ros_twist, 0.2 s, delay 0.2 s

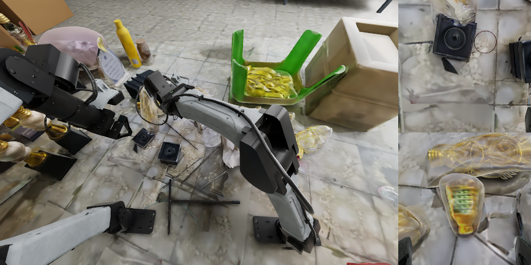R 447 123 117, 73 7 -68, -8 -98 -19, 82. L 256 291 198, 24 -7 -97, -26 -97 1, 97. Camera 53 4 541, 50 5 -87, 5 -100 -2

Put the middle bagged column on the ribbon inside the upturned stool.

right_twist: {linear: {x: 0.001, y: 0.002, z: 0.003}, angular: {x: 0.01, y: 0.00, z: -0.01}}
right_gripper: {position: 0.083}
left_twist: {linear: {x: 0.000, y: 0.000, z: 0.000}, angular: {x: 0.00, y: 0.00, z: 0.00}}
left_gripper: {position: 0.098}
